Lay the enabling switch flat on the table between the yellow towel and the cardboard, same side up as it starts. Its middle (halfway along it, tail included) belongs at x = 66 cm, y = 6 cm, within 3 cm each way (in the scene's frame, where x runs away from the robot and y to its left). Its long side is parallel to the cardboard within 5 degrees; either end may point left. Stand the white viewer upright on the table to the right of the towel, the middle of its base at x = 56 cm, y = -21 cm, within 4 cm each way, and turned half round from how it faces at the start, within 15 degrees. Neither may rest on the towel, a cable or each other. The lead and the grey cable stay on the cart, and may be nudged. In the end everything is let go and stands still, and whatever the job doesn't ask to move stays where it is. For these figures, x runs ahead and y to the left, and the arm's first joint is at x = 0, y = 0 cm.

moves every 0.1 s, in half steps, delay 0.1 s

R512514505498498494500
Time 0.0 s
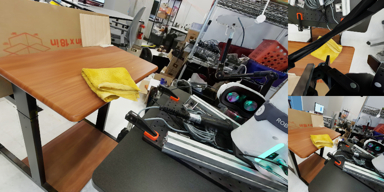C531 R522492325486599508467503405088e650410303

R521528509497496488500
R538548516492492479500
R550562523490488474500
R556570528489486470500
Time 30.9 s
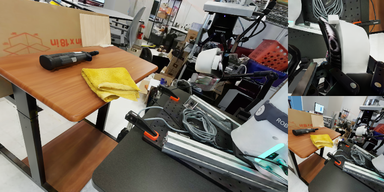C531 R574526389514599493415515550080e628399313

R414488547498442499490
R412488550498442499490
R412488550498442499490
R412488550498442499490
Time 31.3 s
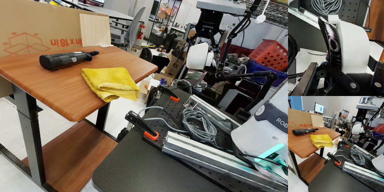C531 R563526394516599497404516523080e621397321

R412488550498442499490
R410488550498442499490
R410490550498442499490
R410490550498442501490
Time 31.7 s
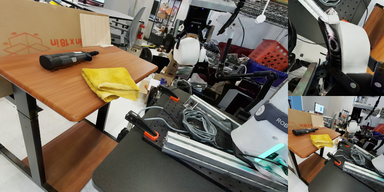C531 R554526398517599501401517498080e613396326

R410490550498444501490
R411490552498444501490
R411490552498442501490
R409490553498442501490
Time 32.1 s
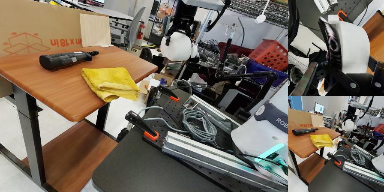C531 R543527404516599506406517470080e604397330

R409490553498442501490
R409490555498442501490
R407492555498442501490
R407492555498442501490
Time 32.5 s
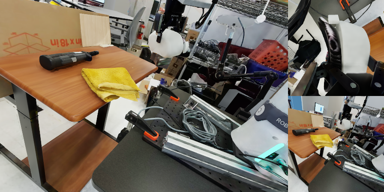C531 R533527410514598510419517445080e595398333

R407492553498440501490
R405492554498440501490
R405492554498440501490
R405494554499442502490
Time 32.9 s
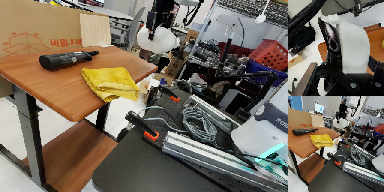C531 R521528417512598513441518421080e585401336

R412508550499442502490
R424520546499446502490
R442518537499460502490
R458522528499470502490
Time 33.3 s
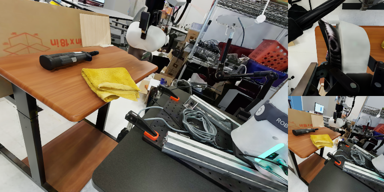C531 R513531421509598516462518409080e578403339

R467520522499478504490
R469516517499482504490
R471512514498484507490
R473504514498486507490
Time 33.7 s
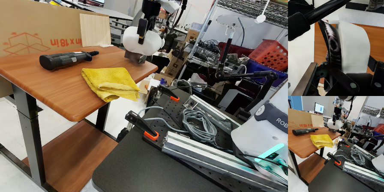C531 R511537423509598516473518406080e573406341

R474502511498488507490
R474500511500490506490
R474502511500490506490
R476506509498490507490
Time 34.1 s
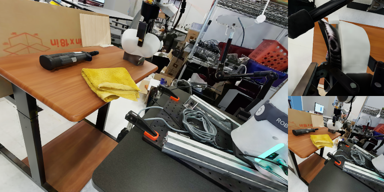C531 R511539424508598517476518405080e572407342

R479504506497492505490
R480504503497494505490
R480504503497496505490
R480504503497496505490
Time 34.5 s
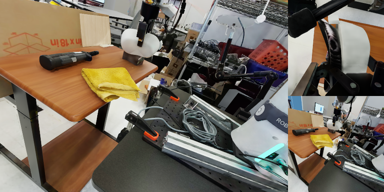C531 R511539424507598517478518404080e572407343

R480504503497496505490
R480504503497496505490
R482504501
R484504500
R490504501
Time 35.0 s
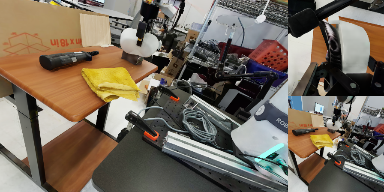C531 R509539425504599516479517404080e572407343

R494504500
hold
hold
R502504499
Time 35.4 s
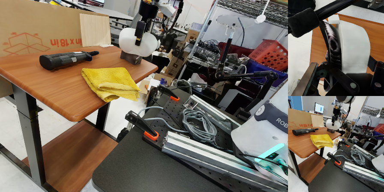C531 R508539425504599516480517404080e571408343

R502504499
R502504499
R502504499
R502504499
R502504499
R502504499
R502504499
R502502499500500500514
R502502499500500500508
R502502499500500500508
hold
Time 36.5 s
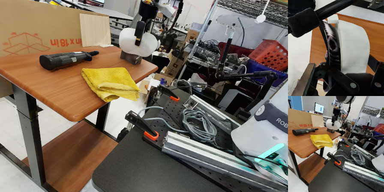C531 R508540425504599516480517403087e571408344

R502478501
R501458498
R502438493
R506422486
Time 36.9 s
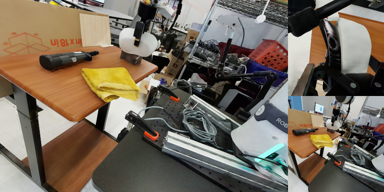C531 R507540425504599517480517404088e571408344

R511406478
R511398474
R513398473
R515402471
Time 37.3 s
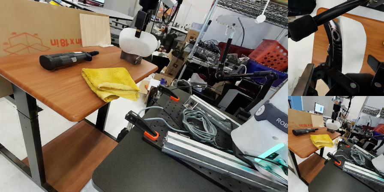C531 R505530425502599516480516403088e575405341

R515418473
R516432475501504496500
R517454479501504496500
R518470482500504494500
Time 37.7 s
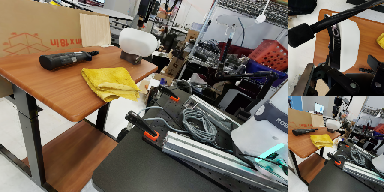C531 R505519423502599516481516403088e581402339

R517480485500504494500
R517482487500504494500
R515482487503504495500
R516482489503504495500
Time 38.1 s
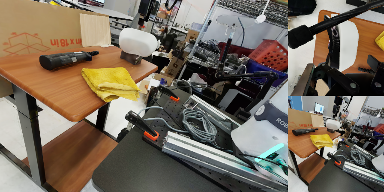C531 R505519423502599515480516403088e582402338

R514482490
R512486490
R509492495
R508500498
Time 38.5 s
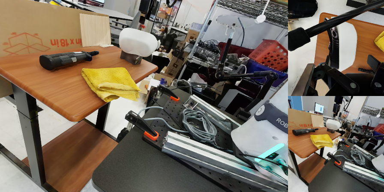C531 R506516421505599517479517404088e583401337

R508506498
R505506496
R501504498
hold
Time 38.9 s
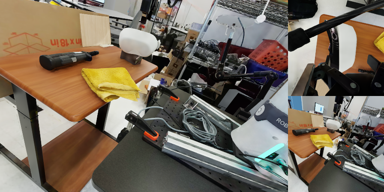C531 R508517421505599516479517404088e583401337

R496500501
R497500503
R497500503
R497500503
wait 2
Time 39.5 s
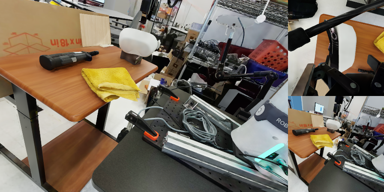C531 R507517421505599516479517404088e584401337

hold
hold
hold
hold
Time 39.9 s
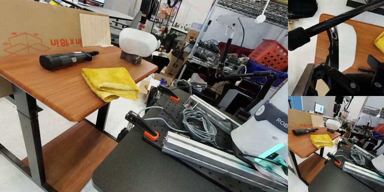C531 R507517421504599517479517404088e584401337

hold
hold
hold
hold
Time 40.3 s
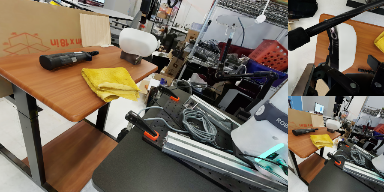C531 R507517421504599517479517404088e584401337

hold
hold
hold
hold
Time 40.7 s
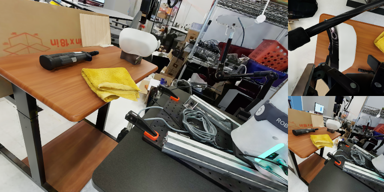C531 R507517421504599517479517404088e584401337

done
